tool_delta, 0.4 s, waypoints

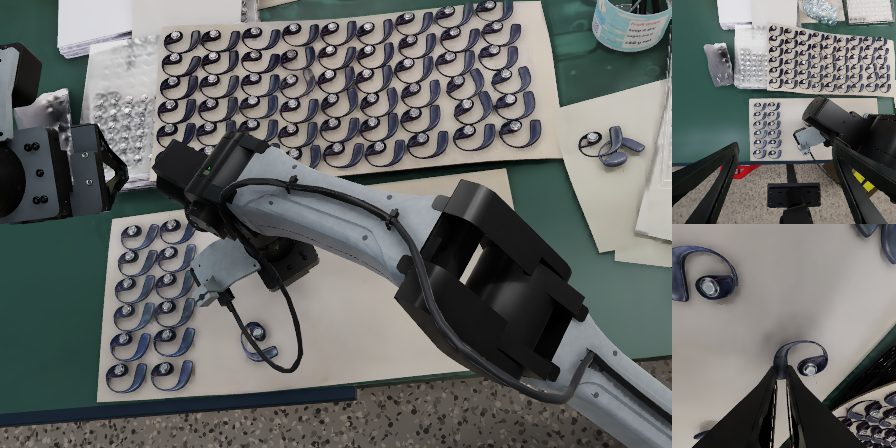R -200 697 265, -7 100 6, -52 -8 85, 13. L -324 421 250, 0 88 47, 100 -2 4, 98. Camera 732, -18 90 40, 98 20 0

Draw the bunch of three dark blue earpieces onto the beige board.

R519494514508513510496 L500500500
